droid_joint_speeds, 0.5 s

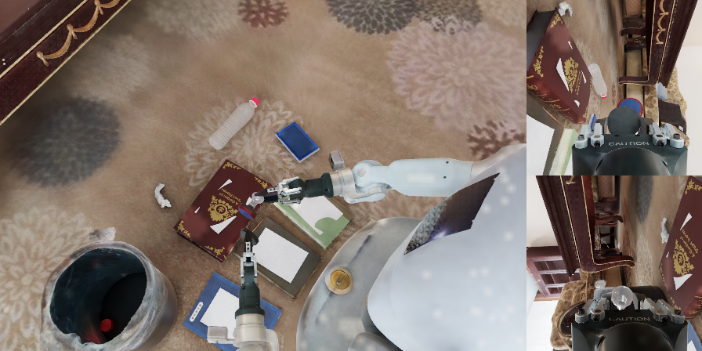R joints -69 67 6 70 95 -25 -37, 423 -68 201, 69 72 -6, -8 0 -100, 33. L joints 73 -62 -3 -79 -92 22 31, 378 38 196, 63 -76 -14, 7 -12 99, 51. Camera 183 233 1100, 27 -36 -90, -80 -60 0

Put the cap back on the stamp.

[0.00, 0.00, 0.00, 0.00, 0.00, 0.00, 0.00, 0.81, 0.01, -0.06, 0.01, 0.07, -0.07, 0.04, 0.13, 0.59]
